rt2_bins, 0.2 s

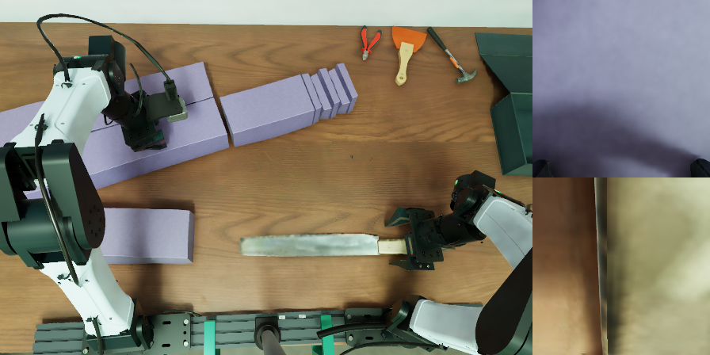R 167 -277 22, 0 42 -91, -100 -1 0, 78. L 407 233 75, 7 -24 -97, -95 -32 1, 55. Camera 64 30 785, 32 -4 -95, -3 -100 4

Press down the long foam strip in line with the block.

0 128 128 128 128 128 128 57 128 128 128 128 128 128 116
